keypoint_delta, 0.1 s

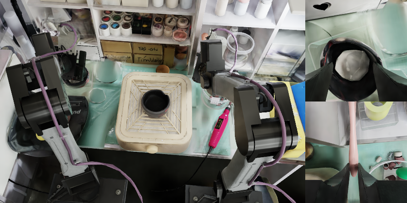R 168 784 600, 3 64 77, 98 14 -16, 13. L -277 805 629, 19 68 71, 97 -1 -26, 65. Camera 863, 0 85 53, 100 0 0

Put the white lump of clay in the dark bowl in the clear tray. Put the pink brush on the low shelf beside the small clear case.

R500502499488500501512503497 L499478495505500499496500502
